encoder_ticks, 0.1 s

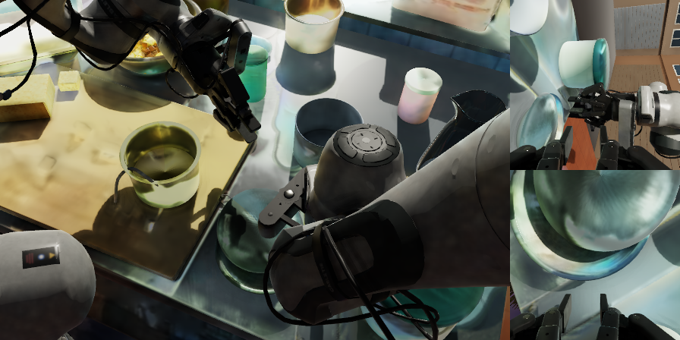R joints 50 8 -4 -150 4 161 -32, 308 16 60, 2 5 -100, 96 -28 1, 35. L joints 40 41 -30 -105 -33 85 52, 459 201 177, -49 -84 -24, -13 -20 97, 34. Camera -57 -21 811, 56 23 -80, 39 -92 1
2620,2139,2007,340,2099,3877,1682,35,2501,2517,1705,857,1670,3015,2640,34

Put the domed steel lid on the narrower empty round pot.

2620,2139,2007,340,2099,3877,1682,36,2435,2598,1713,956,1802,2958,2678,54
